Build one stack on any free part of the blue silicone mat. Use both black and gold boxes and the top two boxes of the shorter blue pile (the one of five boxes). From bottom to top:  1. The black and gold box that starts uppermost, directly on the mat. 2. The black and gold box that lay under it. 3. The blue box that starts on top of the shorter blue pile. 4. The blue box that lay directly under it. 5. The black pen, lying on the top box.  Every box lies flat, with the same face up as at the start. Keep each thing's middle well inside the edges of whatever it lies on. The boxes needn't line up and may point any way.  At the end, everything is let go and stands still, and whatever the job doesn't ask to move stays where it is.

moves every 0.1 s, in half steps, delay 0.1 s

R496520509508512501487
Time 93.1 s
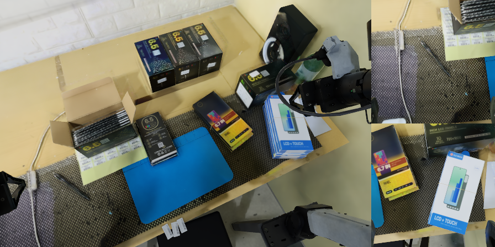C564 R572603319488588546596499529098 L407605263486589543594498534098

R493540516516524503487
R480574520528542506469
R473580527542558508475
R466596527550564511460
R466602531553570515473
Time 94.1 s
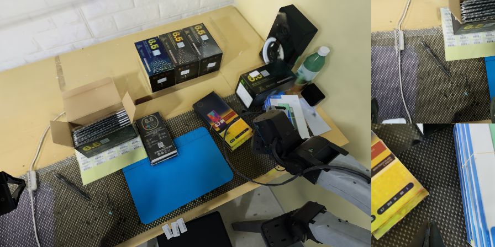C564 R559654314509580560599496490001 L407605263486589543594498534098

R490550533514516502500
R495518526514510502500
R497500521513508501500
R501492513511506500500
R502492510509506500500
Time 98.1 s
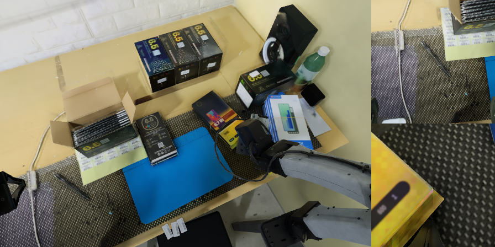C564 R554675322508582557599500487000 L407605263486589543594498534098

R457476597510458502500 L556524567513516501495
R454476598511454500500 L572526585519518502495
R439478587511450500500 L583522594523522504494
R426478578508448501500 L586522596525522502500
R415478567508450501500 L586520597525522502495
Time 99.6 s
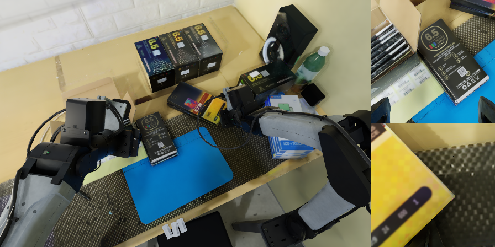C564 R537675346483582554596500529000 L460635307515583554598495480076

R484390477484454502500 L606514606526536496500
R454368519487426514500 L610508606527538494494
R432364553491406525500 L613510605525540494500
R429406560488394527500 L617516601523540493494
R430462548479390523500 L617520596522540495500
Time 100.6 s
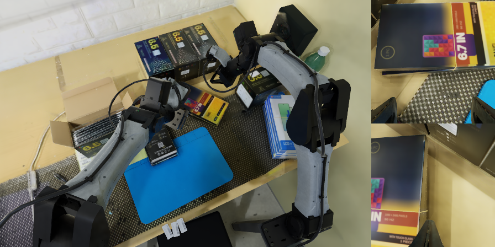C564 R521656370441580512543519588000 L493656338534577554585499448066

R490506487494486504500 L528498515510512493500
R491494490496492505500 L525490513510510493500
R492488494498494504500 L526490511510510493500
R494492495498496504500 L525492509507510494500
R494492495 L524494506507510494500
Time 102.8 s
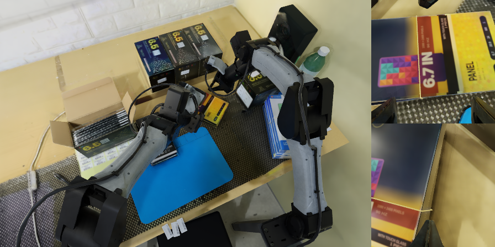C564 R521665367439579499528524593000 L506663340540571557582499443066

R498518499 L471538500494486504500
R498514499 L473524501497486503500
R499514497 L473520501497488503500
R499512497 L473522501497488503500
R499512497 L474522499494488504500
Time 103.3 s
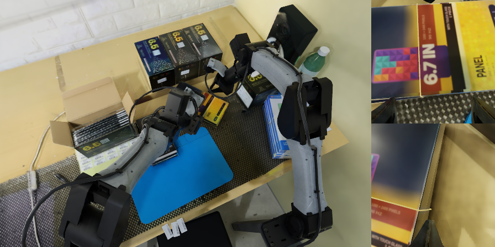C564 R521667367439579499528523593000 L506666340539572558583499444066

R499508497 L474520499495490502500
L480514500497492503500
R499496502 L486512498497494503500
R499494502 L494504499
R498494499
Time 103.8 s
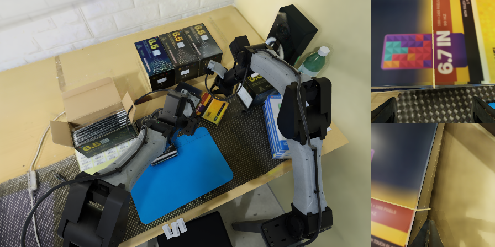C564 R521669367439579499528523593000 L503669340535573558586500449066

R498494499
R498494499
R500494500
R500496500
R500496500
R500496500
R500494500
R491496496500498500500 L503502499
R483496490500496500500 L503506499
R472496485500494500500 L503506499
R461496480500490500500 L503504499
R446496469500486500500 L503504499
R439494466500486500500
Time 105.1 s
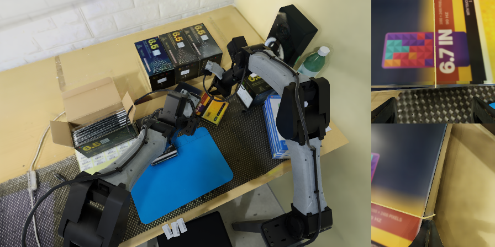C564 R518669365439579497525523594000 L502669340534574558586500449066

R452494455489488504500 L514476517511502494500
R465494441479490508500 L528448536523504488500
R469454442481494509500 L531396538531506485500
R471414443484496511500 L532342541536508483500
R474400436487502510500 L532336521533516484500
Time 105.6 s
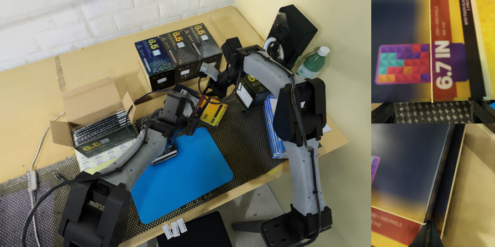C564 R515669364439579496523522595000 L502669340533574558587500450066

R478392427489506510500 L533330499532522483500
R481406410489510510500 L536332483534528482500
R480434408489512510500 L536338474536530483500
R480464403486514507500 L537354471538532484500
R479478405486514507500 L539366471539534482500
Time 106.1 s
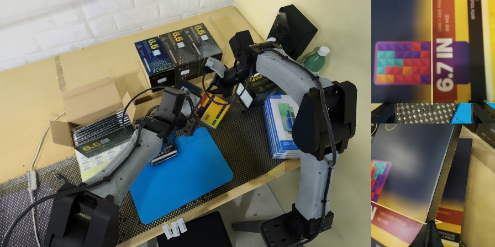C564 R517655356436577503530520593000 L502660335538574555582500443066

R480484403487516505500 L542376466539534482500
R482484402490518507500 L544376465541536481500
R484482403492520507500 L545376463543538482500
R487480407494522508500 L549376463544540480500
R490480406494524508500 L549378458545542478500
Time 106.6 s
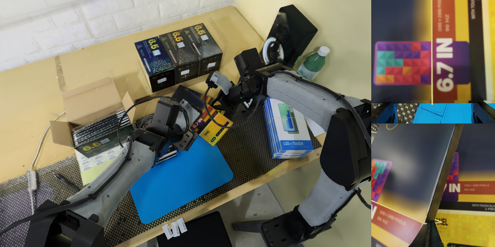C564 R520655340438578510542523588000 L502660321545576547573498432066

R490482404494526508500 L552382453543544478500
R493484398496530509500 L553386445543546478500
R496484395498532510500 L556388439543548478500
R494492396499532513500 L556398438544548476500
R491496402501532513500 L557406440545548474500
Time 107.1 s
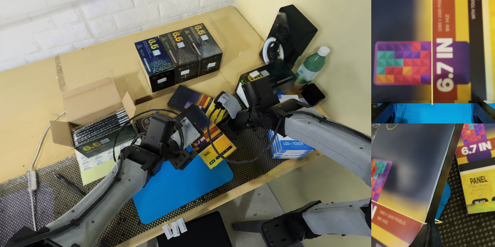C564 R524655321441578521558523578000 L503660305554576537559498419066

R483514420502524516500 L556434457541542472500
R479526438503518517500 L558454473538538473500
R475536463501510513500 L557464495536530472500
R472538479500504511500 L555468509536524474500
R471526491501500512500 L555464520534520473500
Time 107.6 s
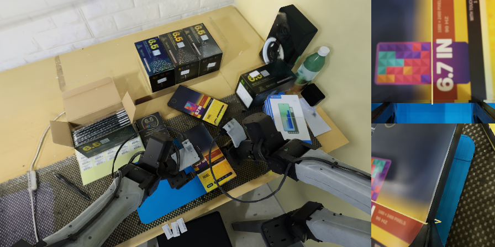C564 R526663305444578528568524569000 L503667293559576529547497412066

R469524495503498512500 L554466522531520474500
R470520493501496512500 L555462520530518476500
R471516491501494512500 L553460519530518476500
R486514498502498505500 L534472511521512483500
R498514504503502499500 L518486504511508490500
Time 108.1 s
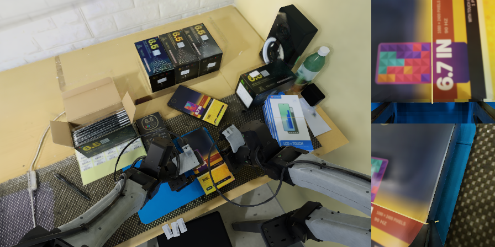C564 R527670304445578529570524567000 L503673292559575529546498411066

R510512513503506497500 L502492496507504494500
R520512520504510495500 L489498491503502497500
R525506528504514495500 L482494487
R525500533506514496500 L478486486503504497500
R529476519502512495500 L473472481501502498500
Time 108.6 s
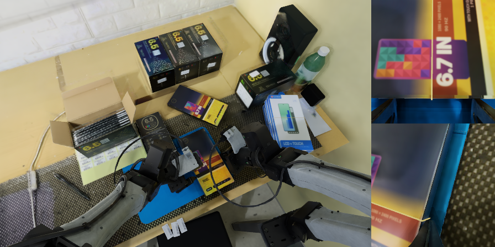C564 R529672304447579529572524565000 L503674291560575530545499411065

R530456502497506492500 L471456476496502500500
R525408498497498492500 L474428490496494500500
R515362507499490493500 L479404508498488499500
R501362557502478496500 L490400561503472497500
R495388594502466496500 L496406603506458496500
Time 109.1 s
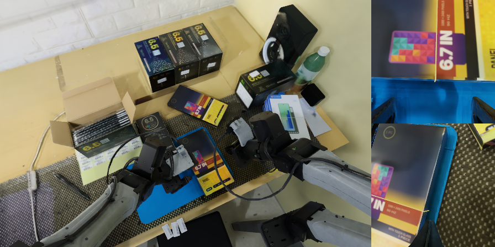C564 R531658307447580529572523566000 L499668292558576530549498413065

R496448625494460493500 L497434624503450497500
R493488633489454491500 L496470627496446498500
R492504630486452492500 L492502621491444500500
R493502628485450493500 L491510619491442500500
R491502632489452495500 L493506618496446500500
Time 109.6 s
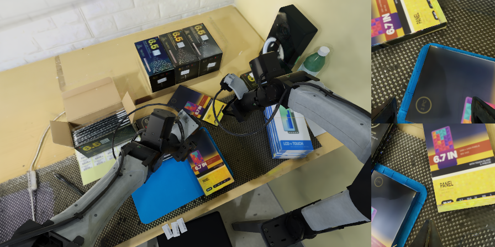C564 R529648337444582515557524578000 L501659316548573548571500429065

R492506636489452495500 L499502616500448500500
R493544619494462495500 L501512597501458498500
R495582599495470496500 L502524578501466498500
R498608543491480496500 L502534545501480498500
R491610520495486498500 L504534526501488498500
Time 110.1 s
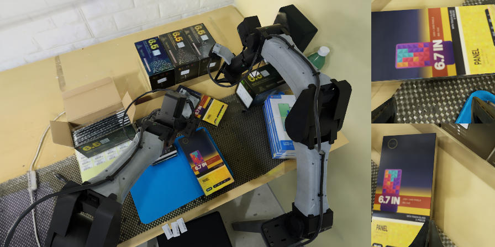C564 R524654368442582505537521590000 L502664337534574558587500450065

R491588496495492498500 L505526513503494499500
R485572493496494498500 L509516515508498497500
R485566493496494498500 L511514516508498497500
R483564490496494498500 L511516514508498497500
R485556489495494498500 L509512509
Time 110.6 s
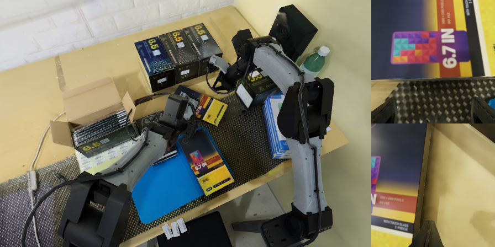C564 R524666368443582500534524591000 L501672338532575558588499452065

R487546490495496498500 L508504506
R491534496 L508496506
R493530497 L507496503
R494530495 L507496503
R494530493 L506498501
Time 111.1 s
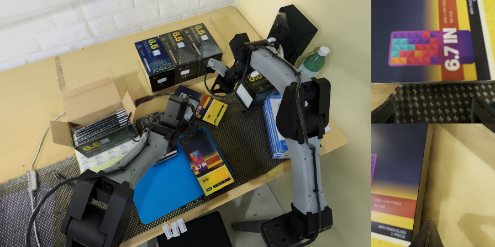C564 R523669368443582499533524592000 L502674339532574559588500453065

R494528493 L504496502
R498520495
R499510497
hold
hold
